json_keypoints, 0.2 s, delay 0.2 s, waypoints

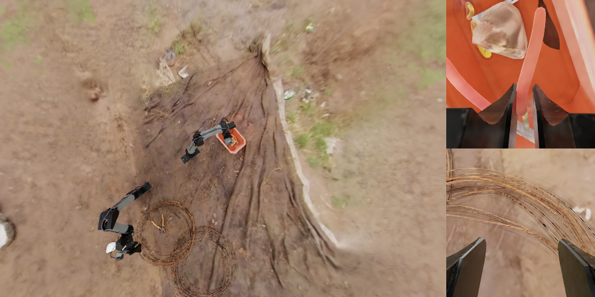R 450 -569 186, 86 -42 -30, -51 -81 -31, 64. L 121 729 248, 42 -4 -90, -34 -93 -12, 12. Camera 384 466 1497, -16 12 -98, 61 79 0
{"right": {"points": [347.7, -517.8, 222.1, 471.6, -534.8, 199.4, 429.0, -602.7, 173.5]}, "left": {"points": [69.7, 733.6, 356.5, 115.0, 714.0, 246.0, 126.0, 744.1, 249.8]}}

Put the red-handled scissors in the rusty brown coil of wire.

{"right": {"points": [354.3, -417.3, 243.9, 474.0, -395.9, 212.7, 458.3, -465.4, 192.5]}, "left": {"points": [204.3, 652.6, 378.7, 239.3, 628.5, 266.0, 253.2, 642.6, 269.1]}}
